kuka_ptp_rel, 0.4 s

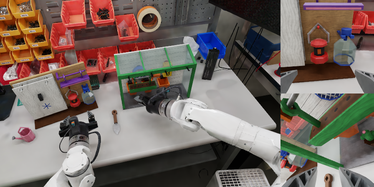R joints -16 -36 5 -104 137 3 -18, 575 -3 105, 67 64 -39, 13 -62 -77, 28. L joints 91 -48 -71 -133 -54 25 59, 517 257 108, 95 19 -25, 20 -98 1, 74. Camera -8 10 774, 69 -3 -73, -8 -100 -3

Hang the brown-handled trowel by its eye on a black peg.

R: PTP_REL {A1 4.28, A2 -4.63, A3 -0.71, A4 0.62, A5 1.22, A6 3.04, A7 -10.35}
R: GRIP(28.1)
L: PTP_REL {A1 6.89, A2 3.95, A3 -10.72, A4 -1.81, A5 -7.46, A6 0.85, A7 -1.16}
L: GRIP(73.4)
